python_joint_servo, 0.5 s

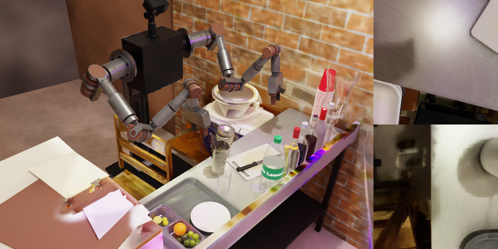R joints -32 80 53 -95 53 118 -22, 536 -100 205, 8 20 -98, 100 -3 8, 72. L joints -141 -105 78 -101 21 135 -14, 655 379 235, 22 -9 -97, 29 -94 15, 72. Torso joints 581. Base. Camera 1575 -1209 1283, -59 58 -56, 70 72 0
right.servo_j([-0.553, 1.389, 0.932, -1.652, 0.922, 2.056, -0.390])
right.gripper.move(0.072)
left.servo_j([-2.459, -1.828, 1.356, -1.771, 0.375, 2.355, -0.249])
left.gripper.move(0.072)
torso.move(0.581)
base.move(0.000, 0.000, 0.000)

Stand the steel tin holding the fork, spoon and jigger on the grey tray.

base.move(0.025, 0.002, 0.000)
